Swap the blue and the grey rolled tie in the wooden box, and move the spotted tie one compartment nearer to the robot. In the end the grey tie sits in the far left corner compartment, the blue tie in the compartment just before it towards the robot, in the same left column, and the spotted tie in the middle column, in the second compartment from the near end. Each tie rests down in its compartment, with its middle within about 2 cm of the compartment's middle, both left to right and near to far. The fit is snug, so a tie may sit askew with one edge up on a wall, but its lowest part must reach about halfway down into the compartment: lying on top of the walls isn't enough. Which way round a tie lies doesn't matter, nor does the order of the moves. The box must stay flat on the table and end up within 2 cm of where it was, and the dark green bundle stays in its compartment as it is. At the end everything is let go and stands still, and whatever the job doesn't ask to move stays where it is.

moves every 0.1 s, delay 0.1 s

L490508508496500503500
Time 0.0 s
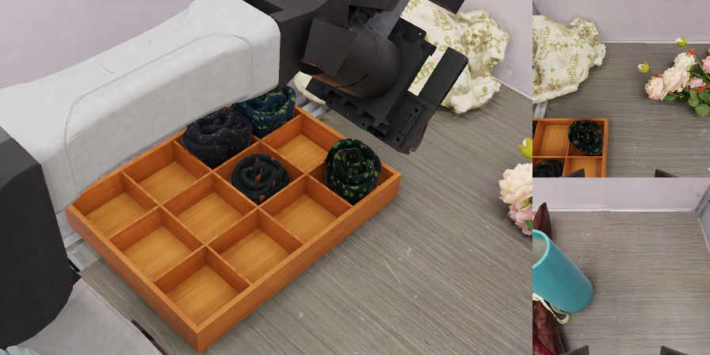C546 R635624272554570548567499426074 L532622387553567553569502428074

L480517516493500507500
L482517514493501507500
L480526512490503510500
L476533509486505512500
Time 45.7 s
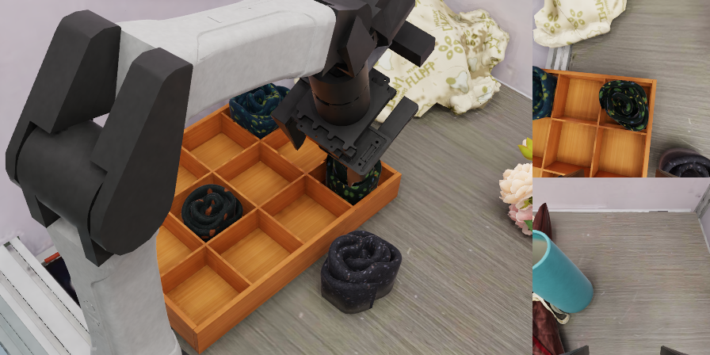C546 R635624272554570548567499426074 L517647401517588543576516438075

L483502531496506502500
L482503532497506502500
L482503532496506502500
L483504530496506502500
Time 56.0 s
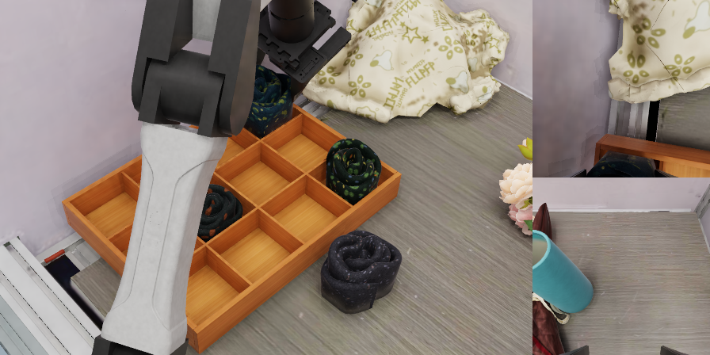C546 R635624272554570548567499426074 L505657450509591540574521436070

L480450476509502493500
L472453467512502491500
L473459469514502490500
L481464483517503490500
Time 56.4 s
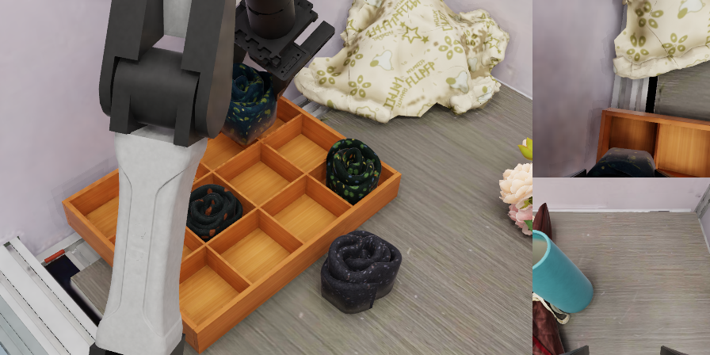C546 R635624272554570548567499426074 L495650438511590541576519438070

L491469495518504490500
L495474496516505491500
L497475497514505492500
L500476500513505493500
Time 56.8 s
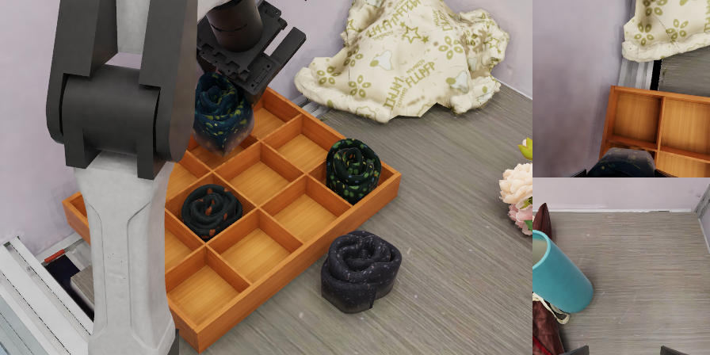C546 R635624272554570548567499426074 L490649434516586549577520440070

L499478502512504494500
L501481502511504495500
L501483501509504496500
L501483501509504496500
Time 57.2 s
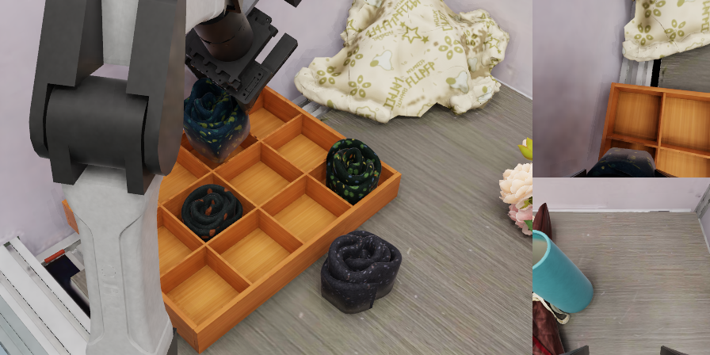C546 R635624272554570548567499426074 L489651432519584552578520440070

L502480503509503496500
L503479503508503497500
L505479504506502497500
L505479503506502497500
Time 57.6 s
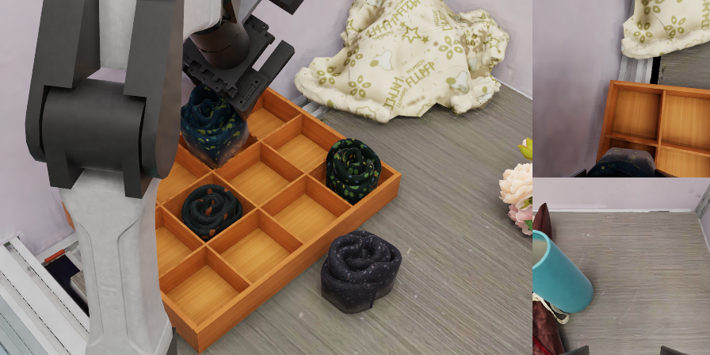C546 R635624272554570548567499426074 L488652432520583552578520440070

L505479503506503497500
L504479503506502497500
L505479503506502497500
L505479503506502497500
L504479503506502497500
L504479503506502497500
L505479503506502497500
L505479503506502497500
L504479503506502497500
L504479503506502497500
L505479503506502497500
L505479503506502497500
L500500500500500500500
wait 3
L501498501
L501498501
L500498501
L500498501
L500498501
L501498501
L502488501503501499500
L503478502505502498500
L504473502507503498500
L505468503508503497500
L505471503507503497500
L504475503507503497500
L504478503506502497500
L504478503506502498500
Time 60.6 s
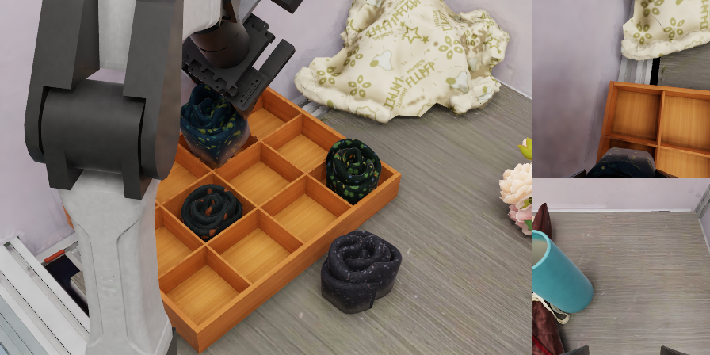C546 R635624272554570548567499426074 L488651432520583553578519440070

L504478503506502498500
L504478503506502498500
L504478503506502498500
L503478503506502498500
L503479503506502498500
L503483503505502498500
L503488503503502499500
L502491503502502499500
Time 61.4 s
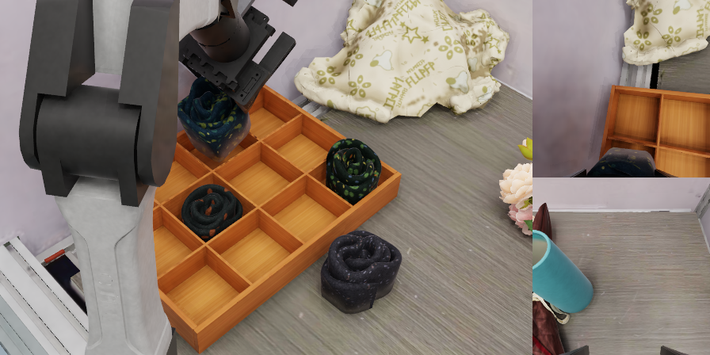C546 R635624272554570548567499426074 L489648432521581555578520440070

L502491503503501499500
L502491503503501499500
L502491503502501499500
L502491503
L502491503503501499500
L502491503503501499500
L502491503503501499500
L502491503502501499500
L502491503
L502491503
L502491503
L502491503
L501492503
L501494501
L500497499
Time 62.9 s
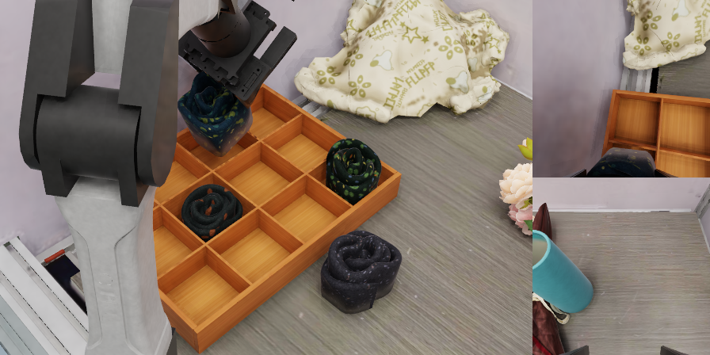C546 R635624272554570548567499426074 L489646433522580556577520440070

L500498499
hold
L500508499499501501500
L500517500499502502500
L500518500499502502500
L498523499
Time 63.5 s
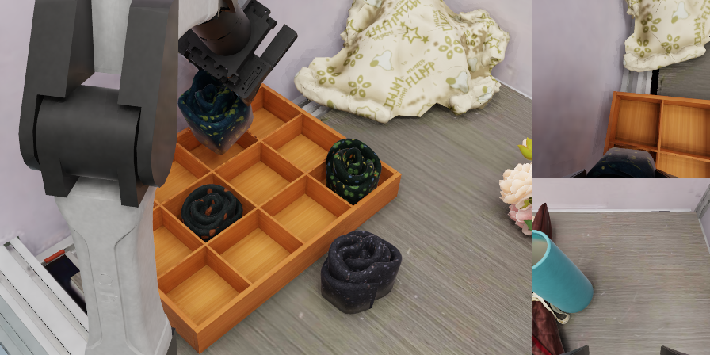C546 R635624272554570548567499426074 L489646434523579557577522440070

L495527497497500501500
L493529492494499502500
L493526490493499503500
L493524490493499503500
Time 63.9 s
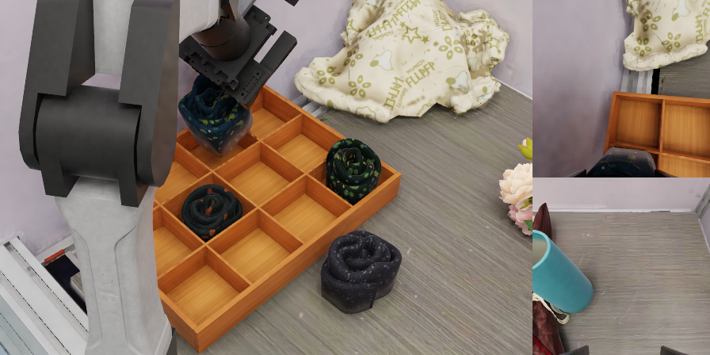C546 R635624272554570548567499426074 L489648434523579557576522439070

L496521493493500505500
L498518495492500506500
L497516495493500505500
L495514495494498504500
L495515495494498504500
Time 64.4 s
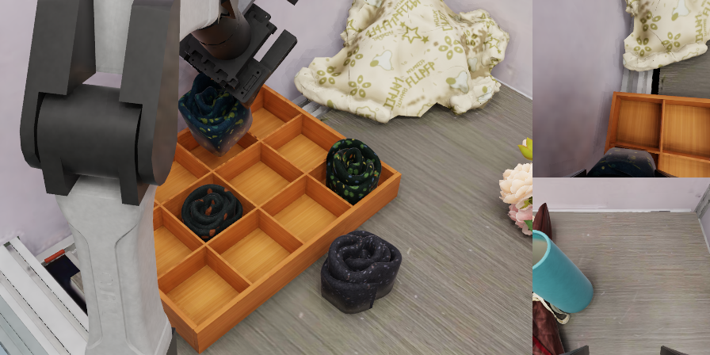C546 R635624272554570548567499426074 L489648434523579557576522439070

L495516494494498504500
L495516494494498504500
L495516494494498504500
L495516494494498504500
L495516494494498504500
L496516494494499503500
L498514495495499502500
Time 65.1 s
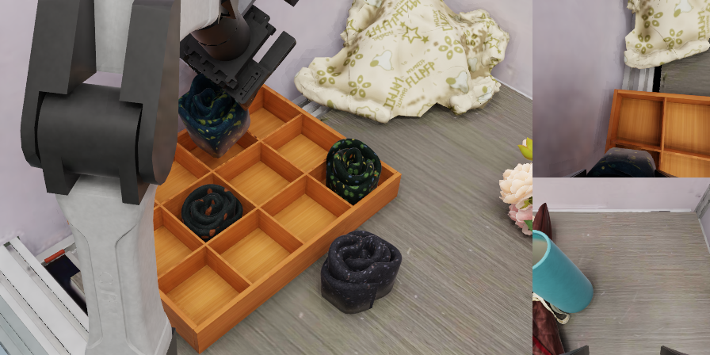C546 R635624272554570548567499426074 L488649434520581555576522439070

L499509497497500501500
L500505498
L500504499
L500504499
L500504499
L500504499
L500504499
L500504499
L500504499
L500503499
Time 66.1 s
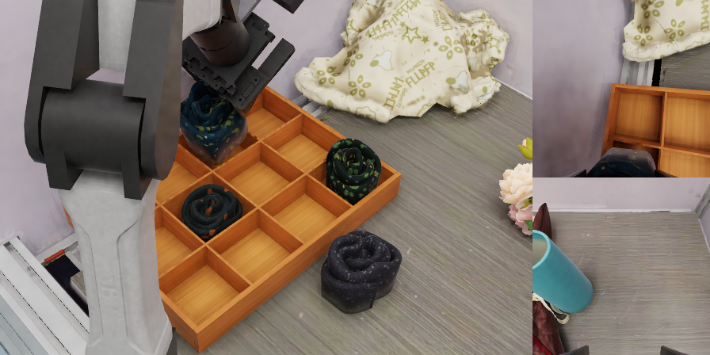C546 R635624272554570548567499426074 L488651433520582554576522439070

L500502499
L500502499
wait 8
L502506500497500503500
L504512500494501506500
L505514501492500507500
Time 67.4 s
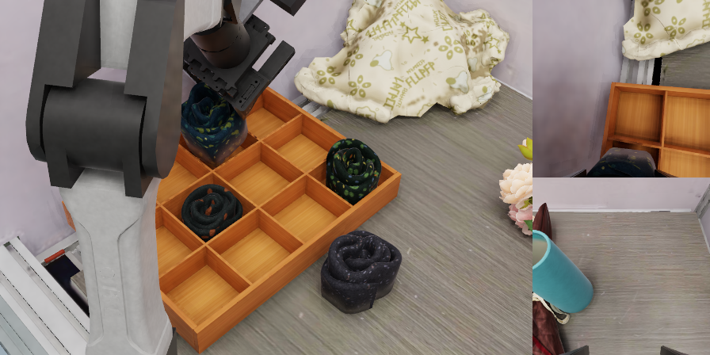C546 R635624272554570548567499426074 L488654433518584551576522438070

L505509504492499507500
L503504504493498507500
L502503503494498506500
L501504504497498505500
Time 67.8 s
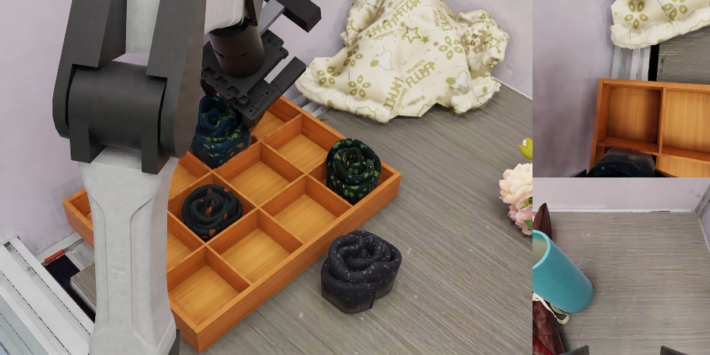C546 R635624272554570548567499426074 L490659434512589544573522435070

L501504506499498503500
L500505504
L501503503
L502503501501499499500
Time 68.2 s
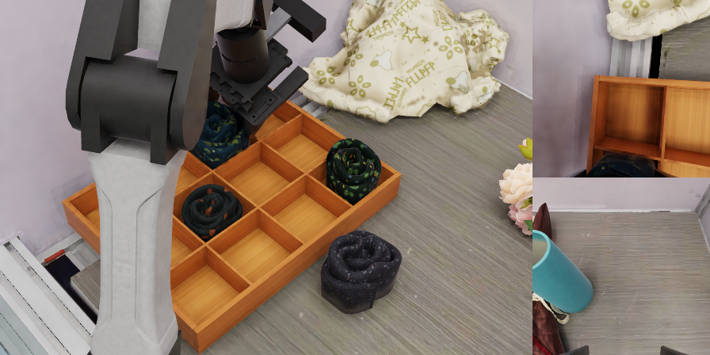C546 R635624272554570548567499426074 L490662434508591541572523435070

L502505500
L501501501
L501496502
L501496501
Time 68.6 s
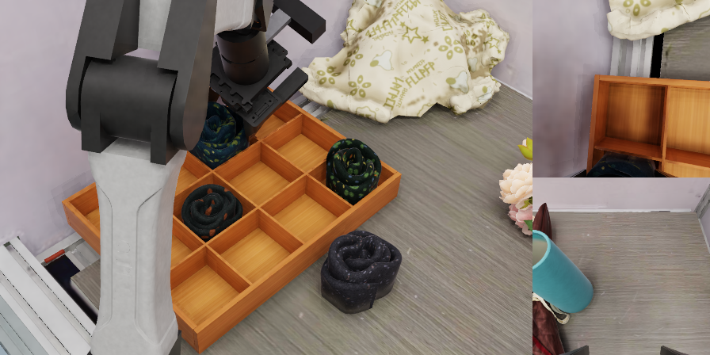C546 R635624272554570548567499426074 L490662434507591542572524435070

L501496501
L501496501
L501496501
L502496501
L501496501
L501496501
L502496501
L501496501
L501496501
L501496501
L501496501
L501496501
L501497501
L500499501501500500500
L500499501501500500514
L500499501501500500505
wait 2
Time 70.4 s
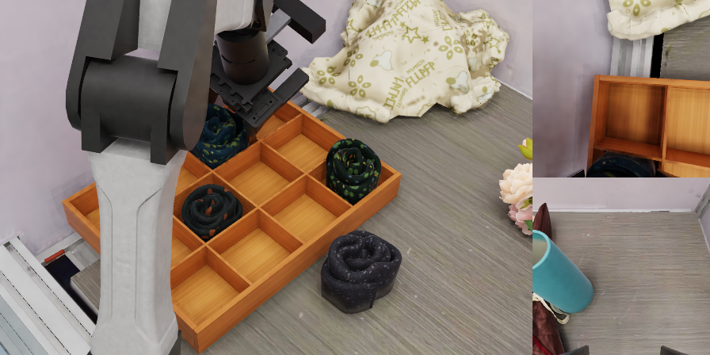C546 R635624272554570548567499426074 L490662434507591542572524435074

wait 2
L505495502500500499500
L510491504499499499500
L513473504501499498500
L515458503503499498500
